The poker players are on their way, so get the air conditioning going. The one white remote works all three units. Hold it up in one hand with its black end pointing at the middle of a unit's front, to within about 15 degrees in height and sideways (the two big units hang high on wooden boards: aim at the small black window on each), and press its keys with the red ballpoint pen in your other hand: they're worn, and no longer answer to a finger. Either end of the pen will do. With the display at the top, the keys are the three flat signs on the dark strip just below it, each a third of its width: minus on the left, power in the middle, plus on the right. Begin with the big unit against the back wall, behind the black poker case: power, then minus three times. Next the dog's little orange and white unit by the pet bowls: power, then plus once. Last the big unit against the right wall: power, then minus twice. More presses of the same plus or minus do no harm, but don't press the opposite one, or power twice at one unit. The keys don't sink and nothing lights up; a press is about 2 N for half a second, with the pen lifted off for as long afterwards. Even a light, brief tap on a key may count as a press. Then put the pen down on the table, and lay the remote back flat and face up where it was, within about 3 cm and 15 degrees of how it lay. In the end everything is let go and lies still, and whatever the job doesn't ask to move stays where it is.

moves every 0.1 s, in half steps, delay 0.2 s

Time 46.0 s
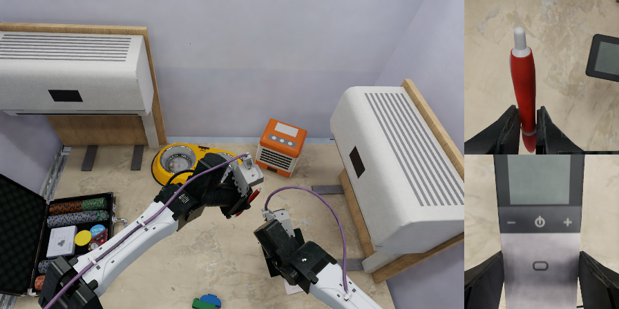C553 R555702311514587547591470528055 L523680342579553530540493408011

R486554507464408507490 L412630471474498552491
R482554510467408514490 L407626464473500554491
R481552509469406519490 L400622459473500554491
R478550510473406525490 L396616454472502556491
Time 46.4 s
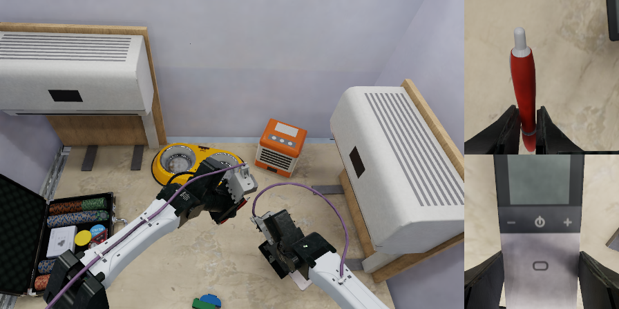C553 R557708313504593535576474559055 L515692341568568527541495409011

R474548512476406529490 L393614451472502557491
R469548514480408535490 L393610446473504560491
R466546517483410541490 L391610441472508562491
R461546522486414549490 L396610435473512564491
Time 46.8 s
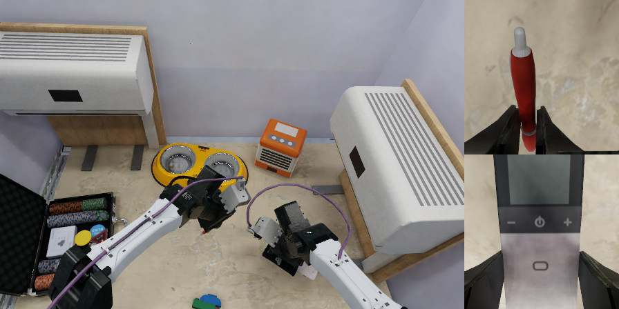C553 R560714317492597521549486586055 L504705337551583521541497409011

R456542528489416557490 L399610432473518564491
R450538532494426561490 L415604430477522560491
R447530535498436563490 L429598430477526555491
R446520526501450560490 L449582433481526546491
